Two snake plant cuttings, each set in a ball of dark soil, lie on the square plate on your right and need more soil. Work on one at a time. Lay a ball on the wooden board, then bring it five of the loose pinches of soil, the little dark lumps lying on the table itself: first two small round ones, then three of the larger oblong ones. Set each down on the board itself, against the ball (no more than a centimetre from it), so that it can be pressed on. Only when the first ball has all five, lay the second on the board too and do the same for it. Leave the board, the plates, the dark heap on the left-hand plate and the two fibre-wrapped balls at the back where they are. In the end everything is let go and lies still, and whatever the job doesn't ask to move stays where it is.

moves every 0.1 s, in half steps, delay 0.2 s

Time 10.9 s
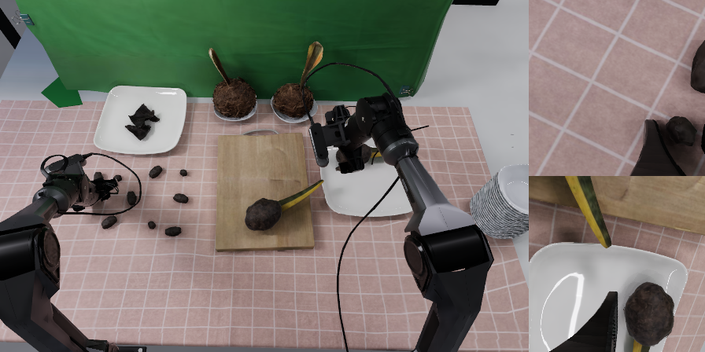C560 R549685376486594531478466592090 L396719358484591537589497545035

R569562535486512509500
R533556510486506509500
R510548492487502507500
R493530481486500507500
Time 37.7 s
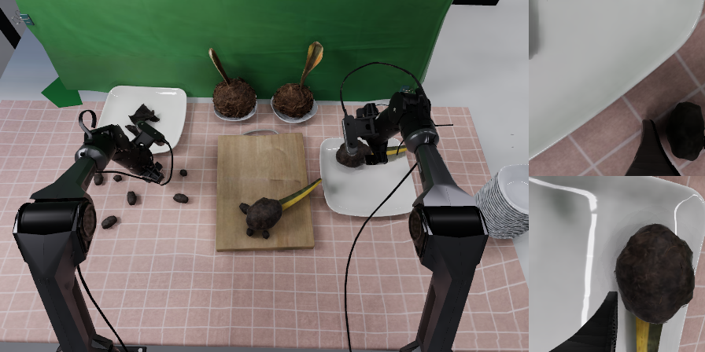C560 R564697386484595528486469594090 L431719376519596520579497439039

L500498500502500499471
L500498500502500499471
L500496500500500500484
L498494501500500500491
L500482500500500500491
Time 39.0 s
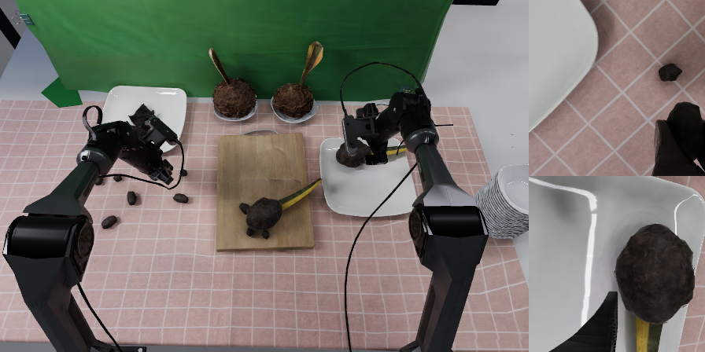C560 R564697386484595528486469594090 L447704366523596518568498427019

L619492399499548503490
L619506405498548501490
L616516413500548500490
L603528432502542499490
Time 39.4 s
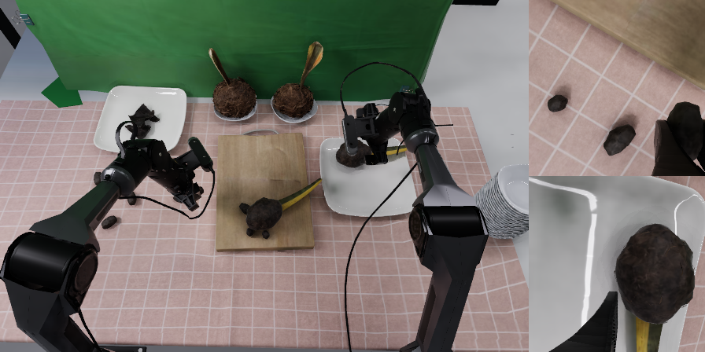C560 R564697386484595528486469594090 L465703350525596511549497413019

L594536448502536499490
L573542472502524499490
L557550487500516500490
L537542498500508500490
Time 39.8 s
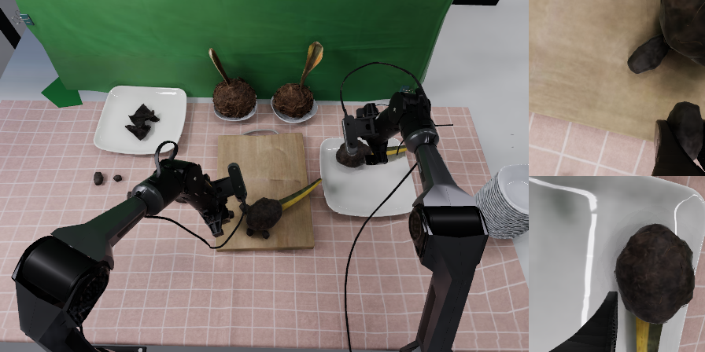C560 R564697386484595528486469594090 L483706339528596505526497404019

L524532502500506500490
L512518504
L506510504
L503504503
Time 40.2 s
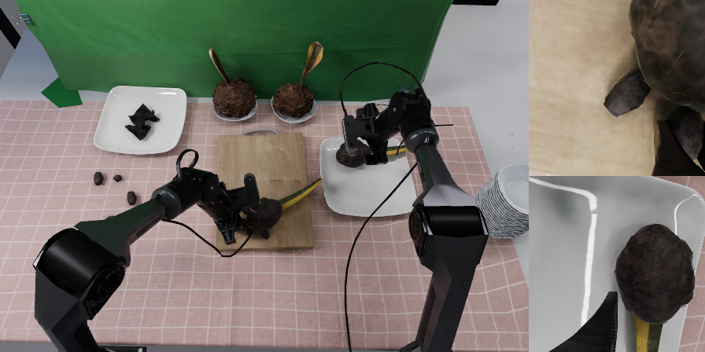C560 R564697386484595528486469594090 L489712338528596503521497402019

L503504503
L503502503
L503500503
L503498503
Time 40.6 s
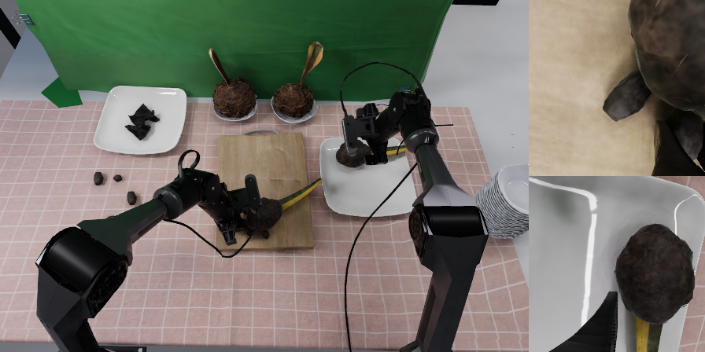C560 R564697386484595528486469594090 L489713338528596503520497402019

hold
hold
hold
hold
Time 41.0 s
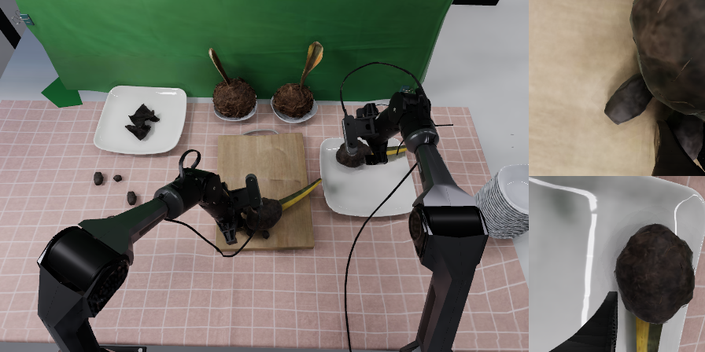C560 R564697386484595528486469594090 L489713338528596503520497402019

L500500500500500500514
L499500498500500500512
L497496499498500501507
L497494499
L490482497498498501500
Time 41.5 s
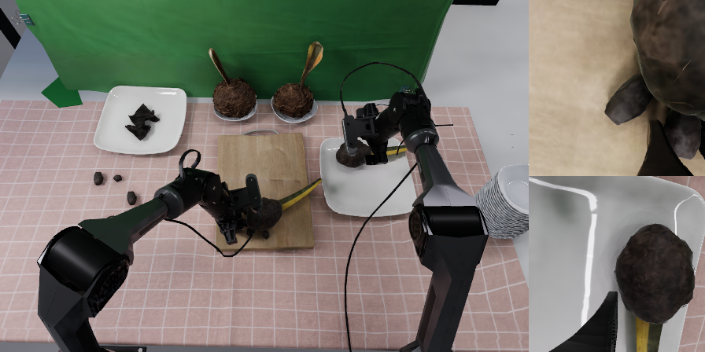C560 R564697386484595528486469594090 L489713338528596503520497402030

L485472495
L466442495497488503500
L453414498497478503500
L439422508492446507500
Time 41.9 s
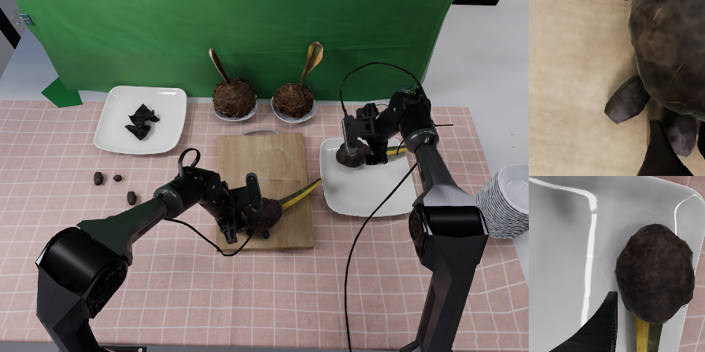C560 R564697386484595528486469594090 L489710338528596503521496402030

L436444516486418509500
L436470522482400510505
L437482526482394510505
L442488527484392510505
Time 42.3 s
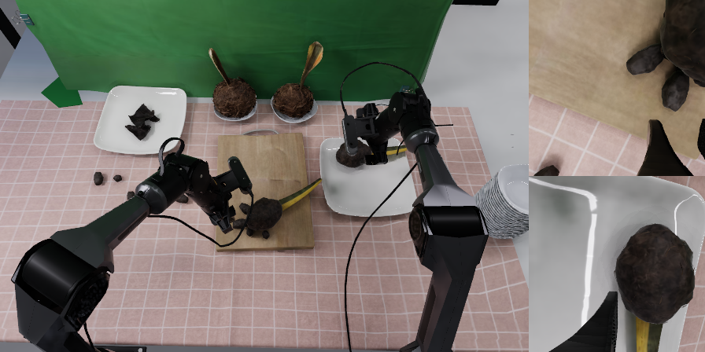C560 R564697386484595528486469594090 L481700340522597506556492417032

L443494526486390509500
L445502525489390510500
L445508525489390510500
L445512525493390509505
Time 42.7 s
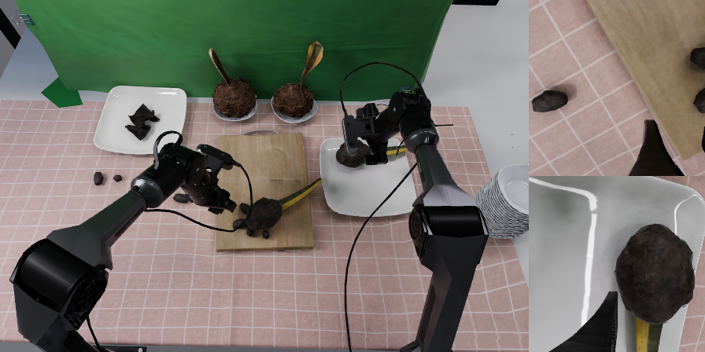C560 R564697386484595528486469594090 L474698344513599510593491465036

L445512525495388510505
L445514525497388510505
L445514525500388511500
L445516525504388511500
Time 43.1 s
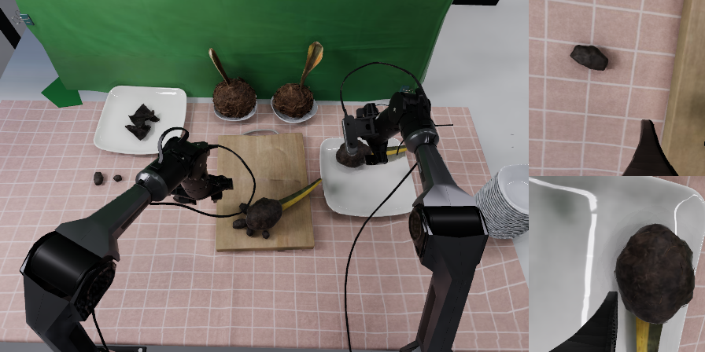C560 R564697386484595528486469594090 L468700348502599512596495526042

L443518526506390511500
L443522526508392512505
L443524526510394511505
L448524522510408511505
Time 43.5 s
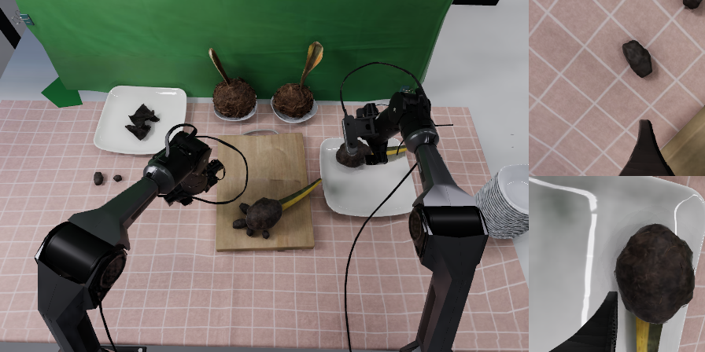C560 R564697386484595528486469594090 L461704353490599512564497577045

L452524519510420511500
L462520511508442510500
L468518505505460509500
L475510500503478508500
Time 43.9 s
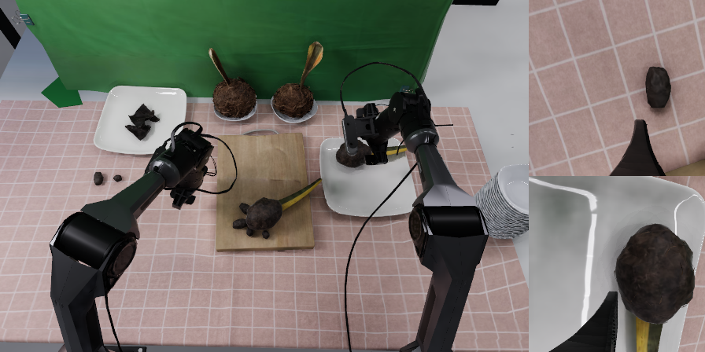C560 R564697386484595528486469594090 L456708356480597511523493597049

L479504501500490506500
L481500500499494504500
L483500500498496505500
L483500500
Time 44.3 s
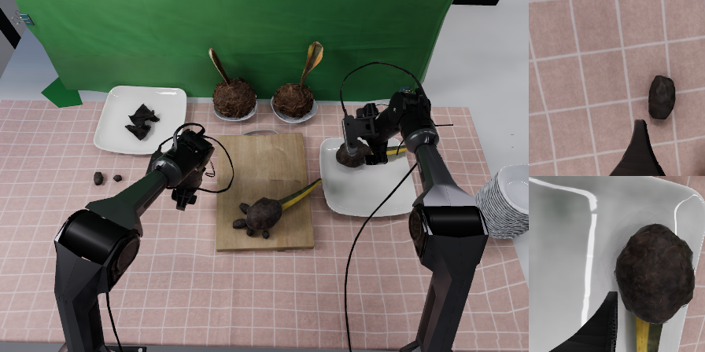C560 R564697386484595528486469594090 L455709357478597511515492599049

L484500497
L486498496
L489498498
L493500498
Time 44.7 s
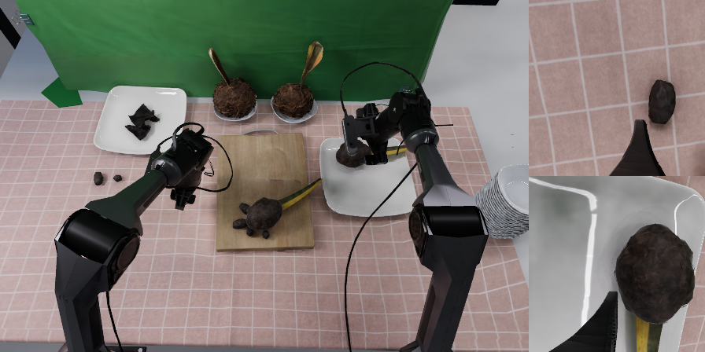C560 R564697386484595528486469594090 L454709357477597510514493599049

hold
hold
hold
hold
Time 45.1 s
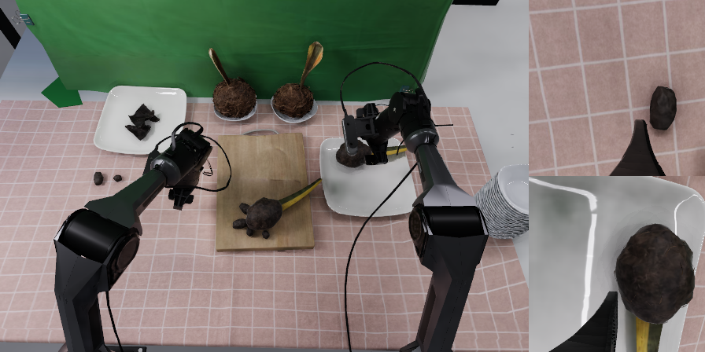C560 R564697386484595528486469594090 L453709357476597510514493599049

L497512499500504500489
L496524499498508501489
L494542502498512501494
L494554506498514501500
L496550506500510500500
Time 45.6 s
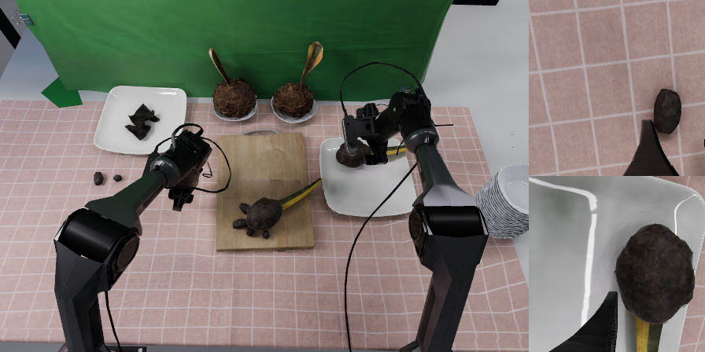C560 R564697386484595528486469594090 L452712356475597509515495599039

L498538505500506500500
L499522504
L501510504
L501506504
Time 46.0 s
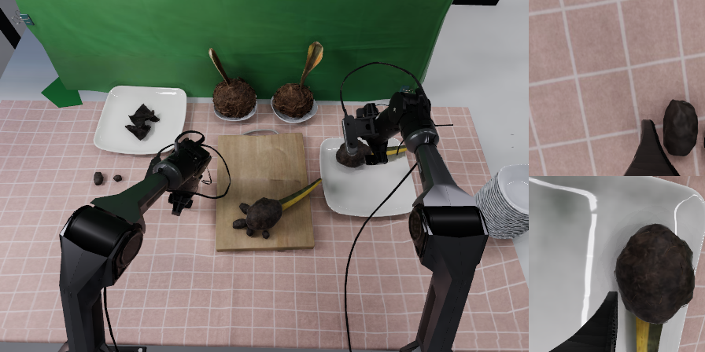C560 R564697386484595528486469594090 L451718357475596509519496598039

L503506501
L503506501
L503506501
L501504502
hold
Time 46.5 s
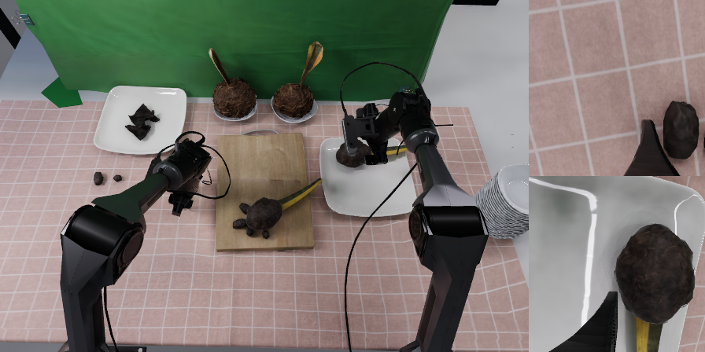C560 R564697386484595528486469594090 L451718357476596510519495598039

hold
hold
hold
R501510502501502496500 L500500500500500500470
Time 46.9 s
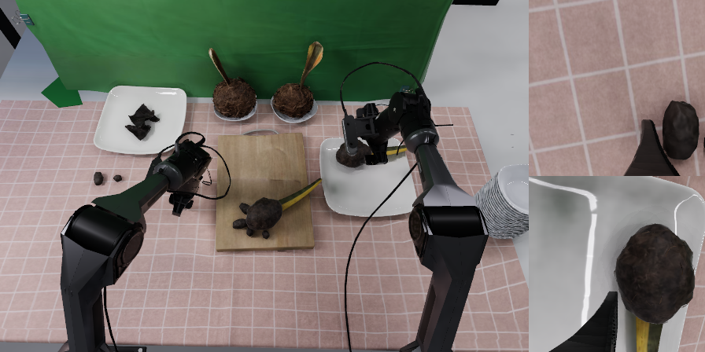C560 R564697386484595528486469594090 L452719357476597510520495598039

R499522504502502493500 L500498500500500500470
R499548509503504484500 L500498500500500500484
R497568516508506476500 L500498500500500500492
R494574519508506480500 L502482499500500500492
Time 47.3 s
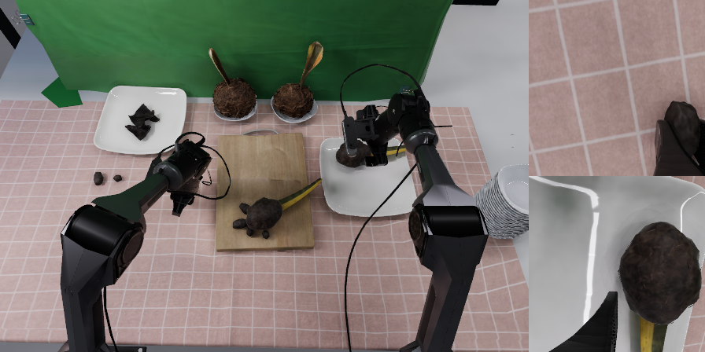C560 R564700385487595528486470594090 L452719357476597510520495598018

R496576518504504488500 L501468497500502500492
R497558516502502495500 L524436485506510498490
R500542513 L550406472509520497490
R499524509 L586390455514534493490
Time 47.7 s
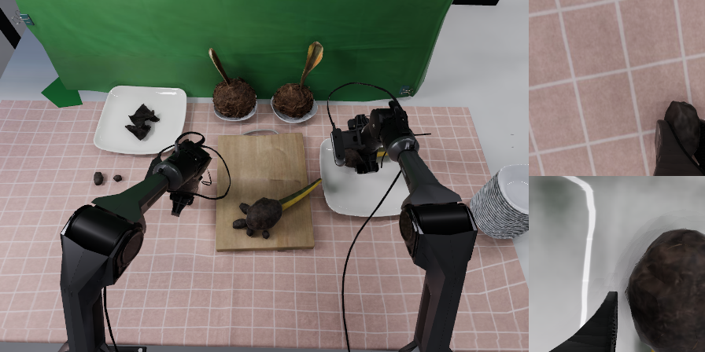C560 R563711387495595530485469594090 L451716356475596510521496598018

R500516506 L612392438514546493490
R500512506 L627404428513554495490
R499512504 L633416426511556496490
R499512504 L637430426509558497490
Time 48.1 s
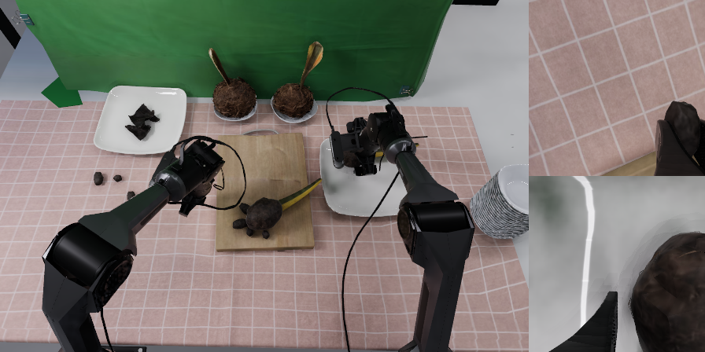C560 R563712388496595531485469594090 L465701350482596522539487591018

R498510505 L643438429509558497490
R499510504 L650454433507558495490
R501506502 L653468436506556498490
L647512448503550501490
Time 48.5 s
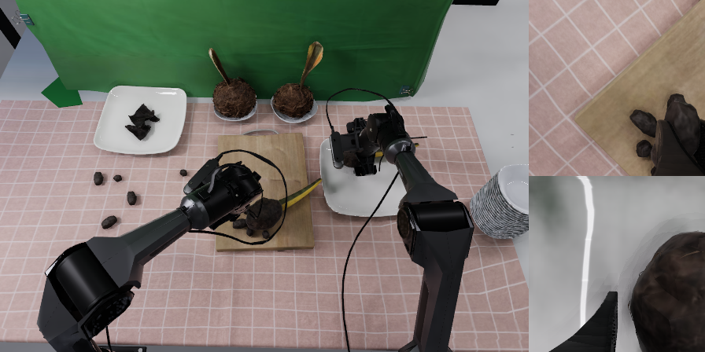C560 R564713388496595531486469594090 L492691337495595531570481569018

L641548455501544502490
L599580480496528506490
L566596502494516508490
L527582518493504509490
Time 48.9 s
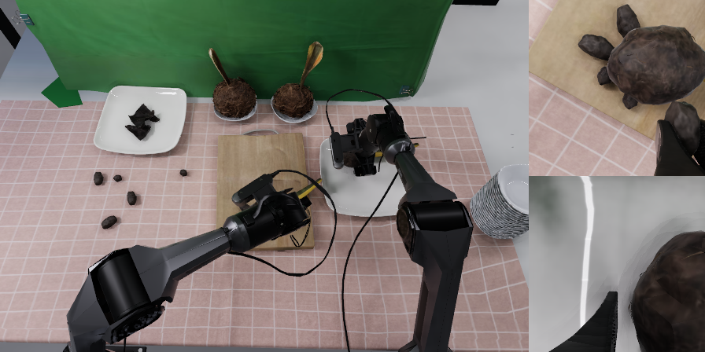C560 R564714388496595531486468594090 L514698330500595531586484549018

L502566523491496510490
L493538522493492505490
L491520516496492501490
L498506507
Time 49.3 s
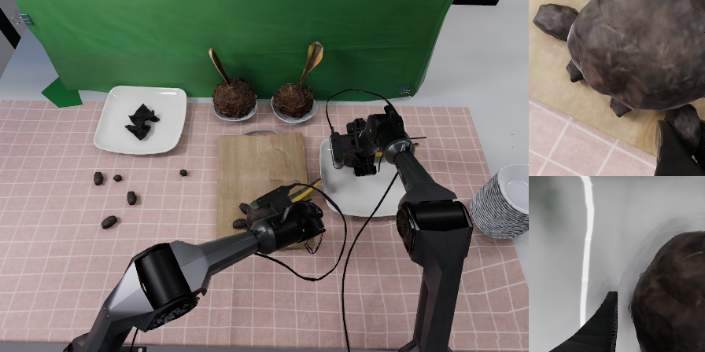C560 R564714388496595531486468594090 L515711332494596527587492549018

L505498502
L508496499
L508496499
L508494499
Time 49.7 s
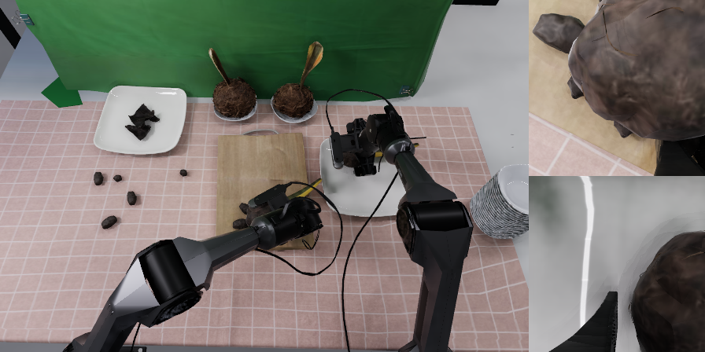C560 R564714388496595531486468594090 L514713334492596526586494550018

L508494499
L508496499
L506496498
hold
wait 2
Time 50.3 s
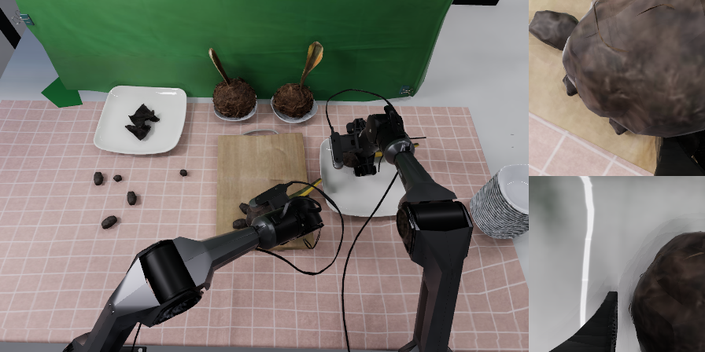C560 R564714388496595531486468594090 L515713334493596526586493551018

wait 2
L500498500500500500514
L500498500500500500514
L499496498500500500510
L499494496
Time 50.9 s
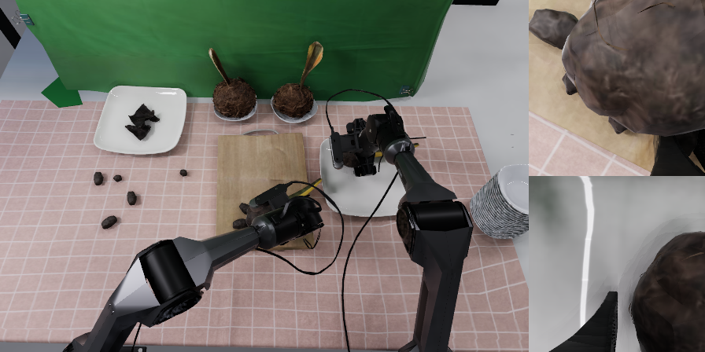C560 R564714388496595531486468594090 L515713334493596526586492551024

L502480493500502500500
L504466488501502497500
L493432481502508495500
L485402476506512492500
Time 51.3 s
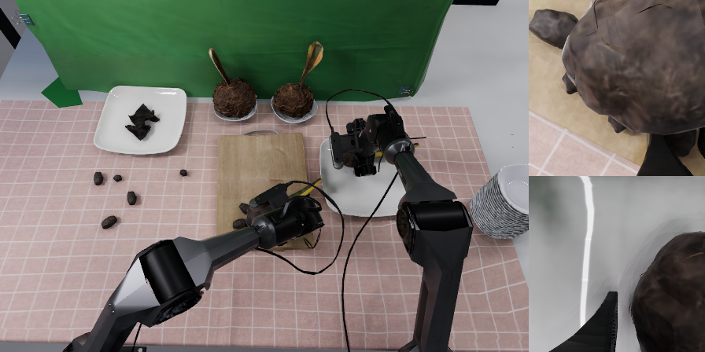C560 R564714388496595531486468594090 L515712334493596526586492551030

R500500500500500500466 L437402488501522496500
R500498500500500500466 L391418504494530502500
R500498500500500500481 L358448524489536506500
R500498500500500500490 L346468539489538506500
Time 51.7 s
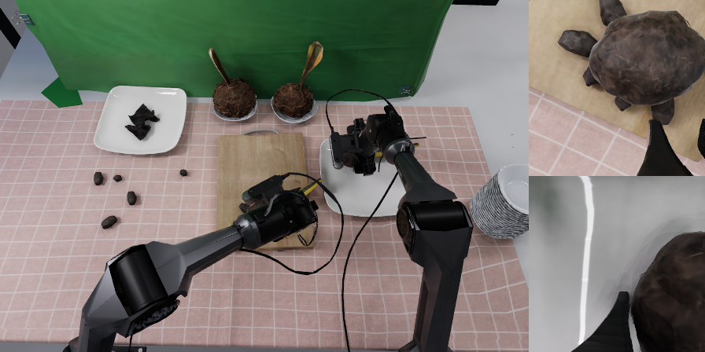C560 R564714388496595531486468594072 L511697332500596528588487545030

R500498500500500500491 L346486543491544505506
R500498500500500500492 L351494546494548500506
R500482500500500500492 L353502547497552497505
R500470500 L356506548501554496500
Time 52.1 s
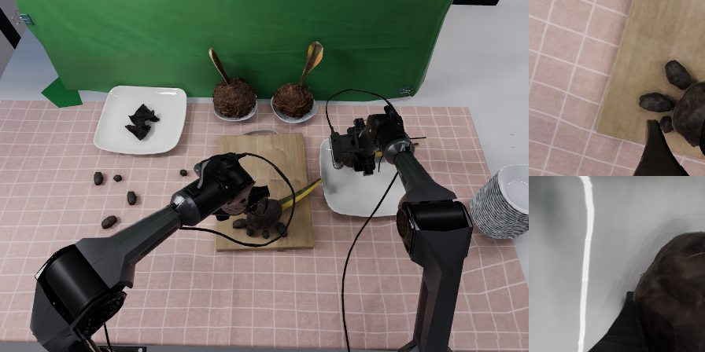C560 R564714388496595531486468594066 L481691339502598519597493525035

R479432495500494500490 L357512552507554495500
R458392494502490499490 L358516554513554493500
R408380490506476500490 L359522556518554496505
R368380485511468500490 L359524558522554497505
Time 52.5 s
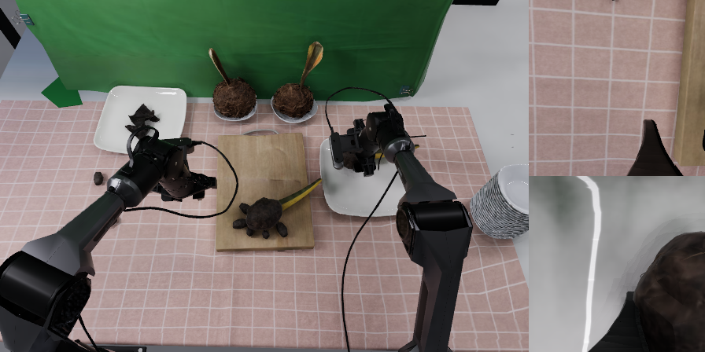C560 R563712386497596527484473595065 L459693347510598517599490501037

R340406478510460503490 L361528557525550500505
R331430470507458502490 L362538559526548502500
R331450470507456502490 L365548558525542504500
R333468470507456502490 L367552557525538506500
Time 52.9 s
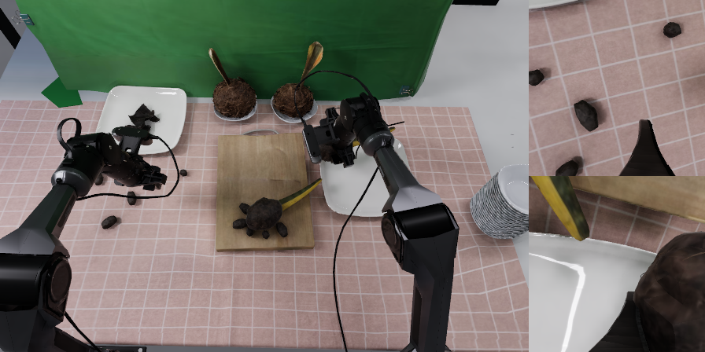C560 R541698383492596527468472591065 L435696357519595523595488473043

R333490471507458502490 L388548554524530507500
R335502471505460502490 L407542549522524507500
R354518477506464504490 L440534536515516505500
R374530478506470504490 L464528525510510503500
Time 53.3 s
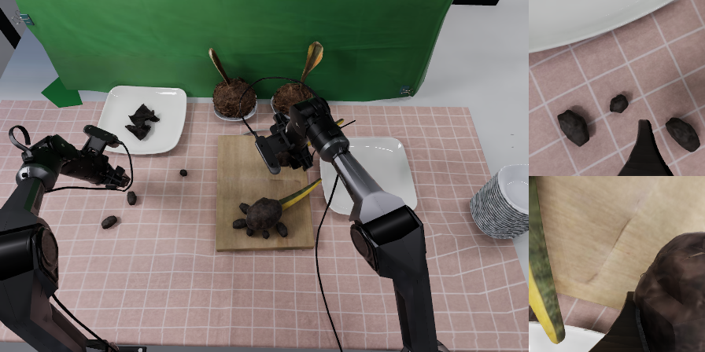C560 R509698376484596525445471579065 L411706366523592531588494452044

R414538490505478502490 L483516517507506502500
R444540498506486504490 L491508510
R471526508506494504490 L496502506
R484510514508498506490 L498502505
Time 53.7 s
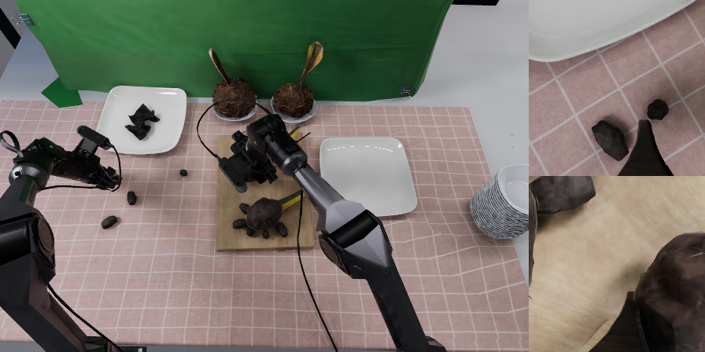C560 R493709371483596520434473570065 L408709368524591533585497448044

R488496515509498507490 L498502505
R491496518509498507490 L497502503
R491496518508498506490
R491496516508498506490
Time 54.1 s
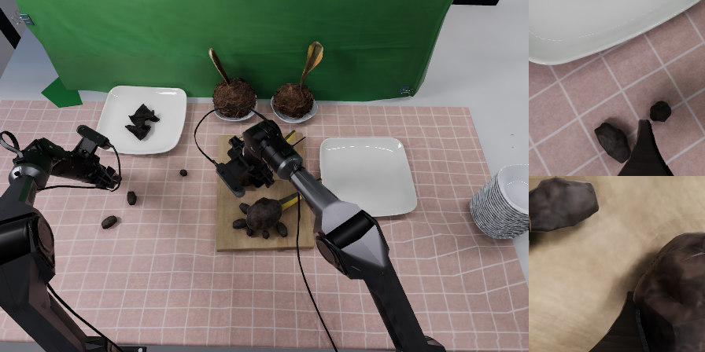C560 R493710371482596521434473570065 L408709369523591534585498448044

R491496516506498506490
R491496516506500506490
R492496513506500504490
R491496510506500504490
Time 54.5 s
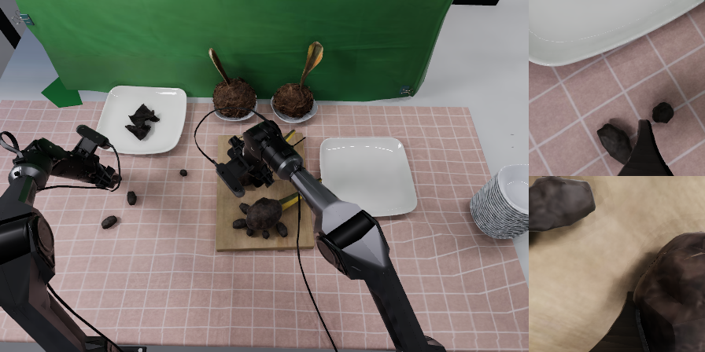C560 R492710372482596522434472569065 L407709369523591535585498448044

R494496508
R496496506
R499498503
R499498503
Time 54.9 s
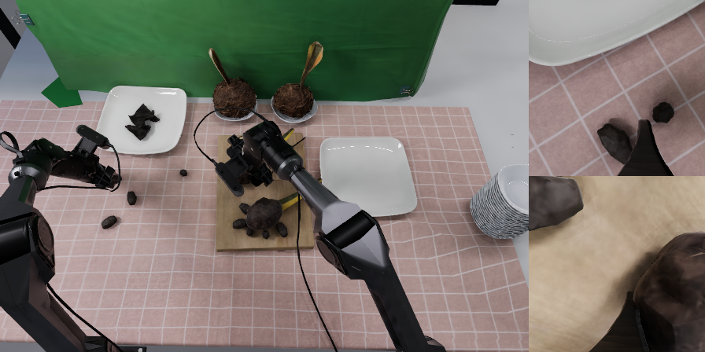C560 R491710373480595524434469569065 L407709369523591535585498448044

hold
hold
R498498501500500500521 L501512504500500500490
R498496501500498500521 L502522506500500500490
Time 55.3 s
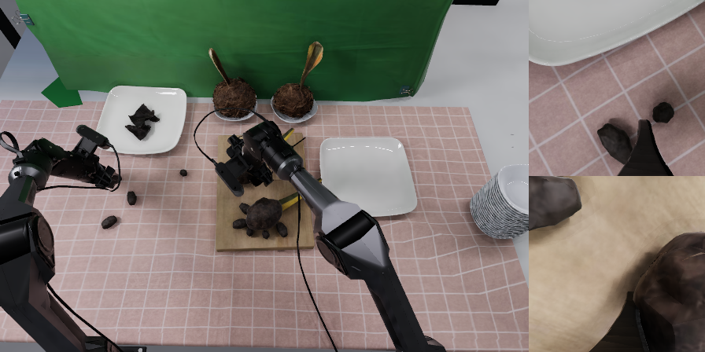C560 R491710373480595524434469569065 L407709369523591535585498448044

R501496497498500501513 L503540509500500500495
R506502492 L508552510
R508490487 L509546507
R513478483 L508534506
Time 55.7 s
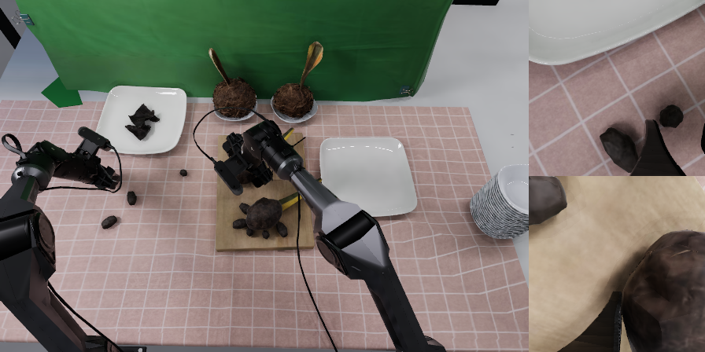C560 R490709374478594526435466568085 L407714370523591535586498449035

R522442473494500496500 L508516504
R532410463494500496500 L509506501
R561394443487520505500 L508502499
R585394428481540513500 L508502499
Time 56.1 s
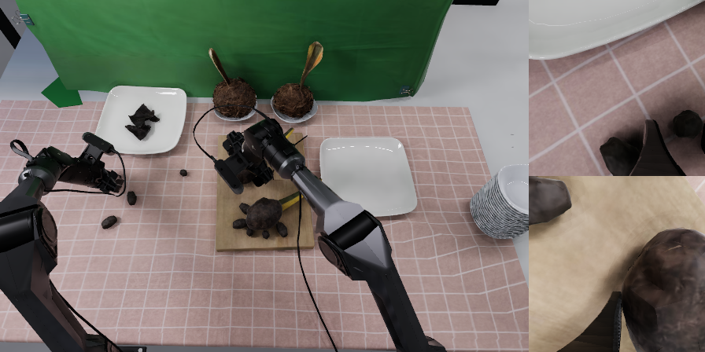C560 R491702373478594526435466568085 L407718371523591535586498449035

R611426417471566525494 L508500499
R620452413464582532494 L508500499
R623480415461592535493 L506500500
R621494415459594535500 L504500499
